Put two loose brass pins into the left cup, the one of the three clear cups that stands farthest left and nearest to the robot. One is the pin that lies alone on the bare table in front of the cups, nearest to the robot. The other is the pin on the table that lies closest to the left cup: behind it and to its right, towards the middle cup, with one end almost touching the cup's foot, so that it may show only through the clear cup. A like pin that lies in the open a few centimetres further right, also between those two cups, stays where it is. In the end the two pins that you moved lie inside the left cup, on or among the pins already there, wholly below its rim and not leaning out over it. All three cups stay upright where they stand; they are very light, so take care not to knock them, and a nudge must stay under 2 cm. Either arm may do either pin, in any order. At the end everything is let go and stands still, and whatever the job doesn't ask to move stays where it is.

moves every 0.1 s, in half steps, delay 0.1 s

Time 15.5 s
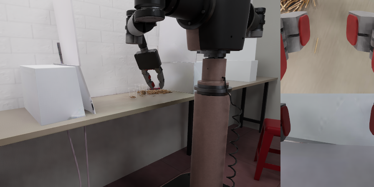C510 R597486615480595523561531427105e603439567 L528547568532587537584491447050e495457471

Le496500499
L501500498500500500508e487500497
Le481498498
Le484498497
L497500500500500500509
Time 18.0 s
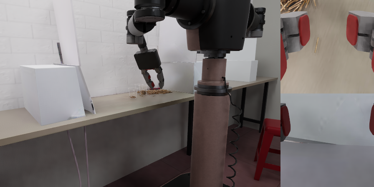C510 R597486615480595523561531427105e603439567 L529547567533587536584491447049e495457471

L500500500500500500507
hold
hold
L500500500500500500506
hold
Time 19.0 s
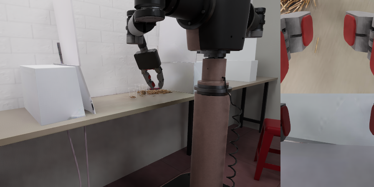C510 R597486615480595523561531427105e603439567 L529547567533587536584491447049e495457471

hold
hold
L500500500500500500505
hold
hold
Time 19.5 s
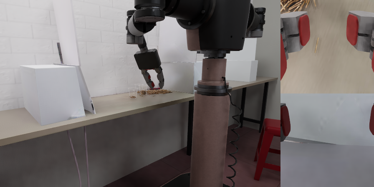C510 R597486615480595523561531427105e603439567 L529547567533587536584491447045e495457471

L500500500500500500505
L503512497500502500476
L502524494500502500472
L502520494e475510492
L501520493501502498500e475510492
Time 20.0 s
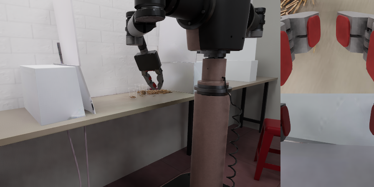C510 R597486615480595523561531427105e603439567 L529550567533587536583491446024e494458470

L501524493503504500500e475514492
L499522494
L500522497
L501526498
L501520498
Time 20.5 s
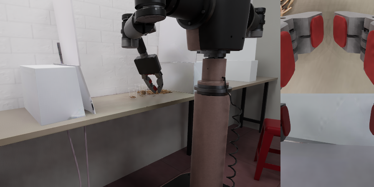C510 R597486615480595523561531427105e603439567 L530555566534586537583491445020e490461469

L501514498498500499505
L500512500
L500512500
L501510498500502500505e496500499
L500506500500494500500e483496496
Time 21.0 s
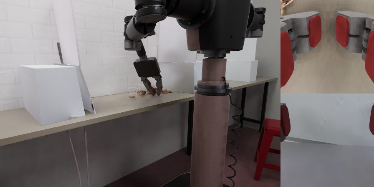C510 R597486615480595523561531427105e603439567 L529559566534587537583491444023e492463469

L499502502498488499500e469496493
L496502502497482497500
L496500505497474497500
L497500503496474499500
L496502502496474499500
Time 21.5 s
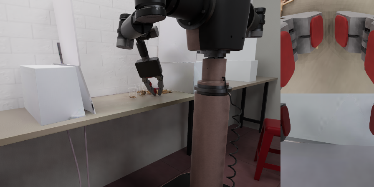C510 R597486615480595523561531427105e603439567 L530559567529587540592487462022e486461468

L496500505497474497500
L497502503495474496500
L497502503497474497500
L497500503498474496500
L496500502498474496500
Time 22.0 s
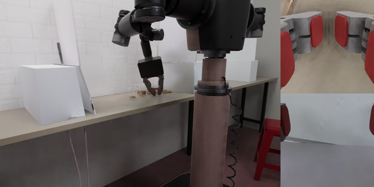C510 R597486615480595523561531427105e603439567 L529559569522587544597483485022e485458468

L495500503497472497500
L495502503495474496500
L496500505498474496500
L497500503498472496500
L496500502497474497500
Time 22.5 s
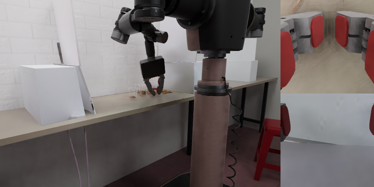C510 R597486615480595523561531427105e603439567 L527559570514587546597478511022e487456469

L496500505498474496500
L497500503498472496500
L496500502498478496500
L499500502500486497500
L500494500498492499500
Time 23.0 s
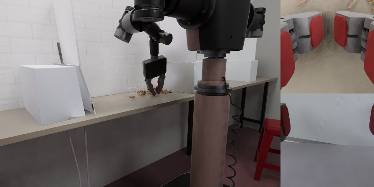C510 R597486615480595523561531427105e603439567 L526559570507588547591475533022e491455470

L497486500
L500488500506502502500
L498494499513502506500
L497496495521504509500
L497494495525508513500
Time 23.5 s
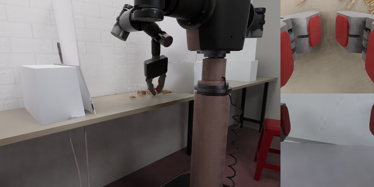C510 R597486615480595523561531427105e603439567 L527557570504585552591475534024e488454469

L496496492527508514500
L498498493530506514505
L501498493531508513500
L500498490530508511500
L499500489528506513506
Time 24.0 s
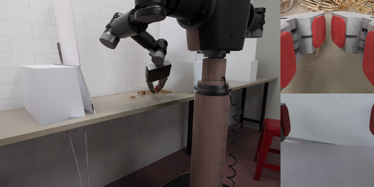C510 R597486615480595523561531427105e603439567 L526554569498565576596479520023e478466464

L500502490530506514500
L499504489528506513500
L499506489525506510500
L499504492518504507500
L498504493516502508500e509528492
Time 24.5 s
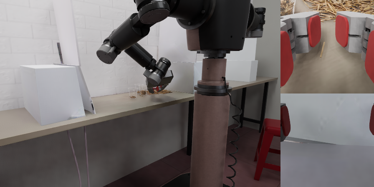C510 R597486615480595523561531427105e603439567 L526554567497546589598485511022e477481458

L497502495518502510500e514528493
L499504492516504508500
L499504494512504505500
L498506496513502506500
L498502496516502508506
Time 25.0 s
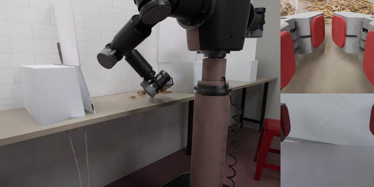C510 R597486615480595523561531427105e603439567 L524554566496532595599490508022e479488455

L501506493516504508500
L501504496513504506500
L501506496513504506500
L498504496516504508500e520542470
L499506494518504510500e524546465
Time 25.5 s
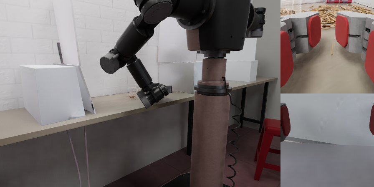C510 R597486615480595523561531427105e603439567 L524555566497517599600495503022e484496452

L497506495510500503500
L500504497507500504500
L501504498509502505500
L501504498507502504500
Le503510487
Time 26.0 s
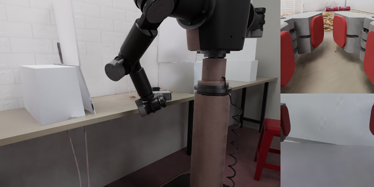C510 R597486615480595523561531427105e603439567 L523556565498506600600500502025e489502447

Le496506489
hold
L500500500500500500506
hold
hold
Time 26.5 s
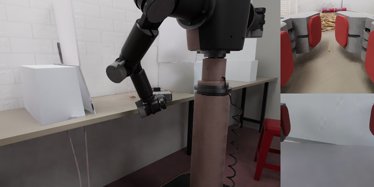C510 R597486615480595523561531427105e603439567 L525555565499506600600500501019e490504446

hold
hold
hold
hold
hold
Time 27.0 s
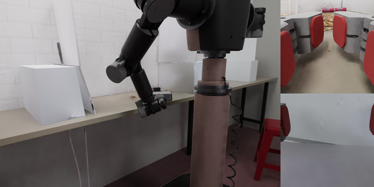C510 R597486615480595523561531427105e603439567 L525555565499506600600500501025e490504446

hold
hold
L500500500500500500505
hold
hold
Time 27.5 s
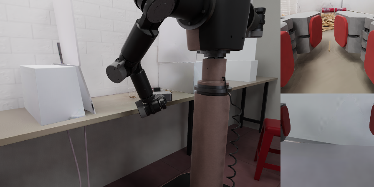C510 R597486615480595523561531427105e603439567 L525555565499506600600500501020e490504446

L501500498500500500505
hold
hold
hold
hold
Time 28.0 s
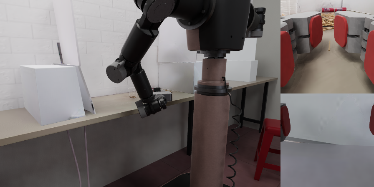C510 R597486615480595523561531427105e603439567 L525555565499506600600500501024e490504446

hold
hold
L499500502500500500505
hold
hold
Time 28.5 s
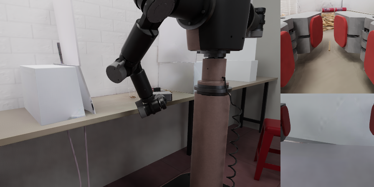C510 R597486615480595523561531427105e603439567 L525555565499506600600500501020e490504446

L501500498500500500506
hold
hold
L499500502500500500505
hold
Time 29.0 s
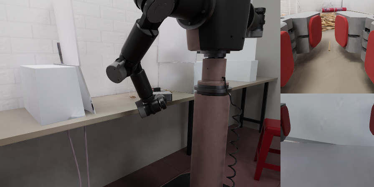C510 R597486615480595523561531427105e603439567 L525555565499506600600500501024e490504446

hold
hold
hold
hold
hold
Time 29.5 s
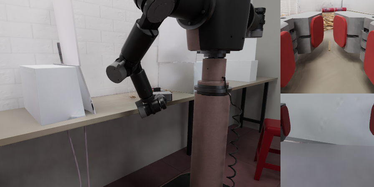C510 R597486615480595523561531427105e603439567 L525555565499506600600500501020e490504446

L501500498500500500506
hold
hold
hold
hold
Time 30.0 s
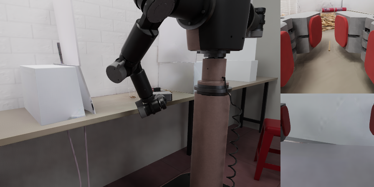C510 R597486615480595523561531427105e603439567 L525555565499506600600500501024e490504446

hold
hold
hold
hold
hold
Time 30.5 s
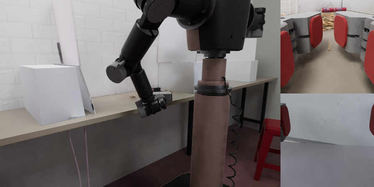C510 R597486615480595523561531427105e603439567 L525555565499506600600500501020e490504446

L500500500500500500506
hold
hold
L500500500500500500505
hold
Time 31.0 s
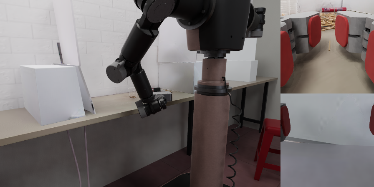C510 R597486615480595523561531427105e603439567 L525556565499506600600500501024e490504446

hold
hold
hold
hold
hold
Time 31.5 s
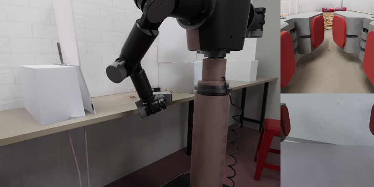C510 R597486615480595523561531427105e603439567 L525556565499506600600500501020e490504446

hold
hold
hold
L500500500500500500505
hold
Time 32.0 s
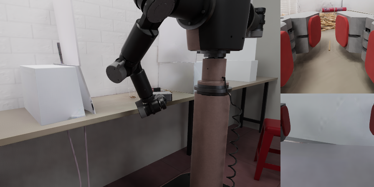C510 R597486615480595523561531427105e603439567 L525556565499506600600500501024e490504446

hold
L502502501500502500505
L502504501
L501504498
L501504498500502500500
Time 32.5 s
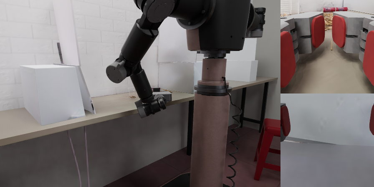C510 R597486615480595523561531427105e603439567 L524556565499506600600500501021e489504445

L503506500e491506485
L503506500500504500500e491508482
L498504499
L498502499500500500505
L502504501
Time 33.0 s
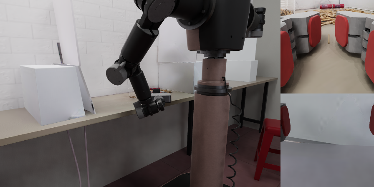C510 R597486615480595523561531427105e603439567 L525558564502506600600500498023e489505443

L502506501
L500504500500500500506e499508486
L501504498e497508485
L500504500
L500506500500500500505
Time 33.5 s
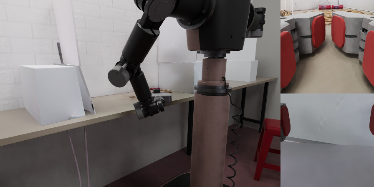C510 R597486615480595523561531427105e603439567 L525558564502506600600501498022e490506442

hold
hold
hold
hold
hold
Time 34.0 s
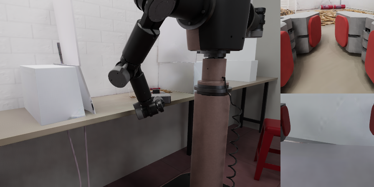C510 R597486615480595523561531427105e603439567 L525558565501505600600500499021e490507441

hold
hold
hold
hold
hold
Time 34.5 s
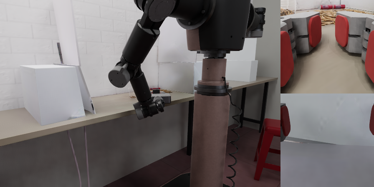C510 R597486615480595523561531427105e603439567 L525558565502505600600500498024e490507441

hold
hold
hold
hold
hold
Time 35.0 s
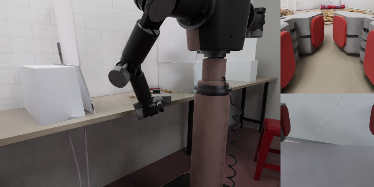C510 R597486615480595523561531427105e603439567 L525558565502505600600500498021e490507441

hold
hold
hold
L500502500500500500505
hold
